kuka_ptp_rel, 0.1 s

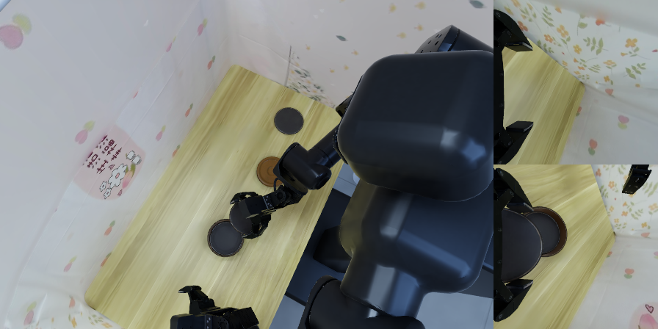R joints -8 -18 71 -101 -30 34 -25, 268 141 85, 49 57 -66, 76 -65 -1, 103. L joints 46 79 -26 -122 77 -34 55, 278 438 164, 67 38 -64, 49 -87 0, 107. Camera 185 221 1087, 14 -25 -96, -88 -48 0

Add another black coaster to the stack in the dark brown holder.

R: PTP_REL {A1 -0.03, A2 0.37, A3 0.08, A4 0.10, A5 0.02, A6 0.22, A7 -0.16}
R: GRIP(92.6)
L: GRIP(107.4)
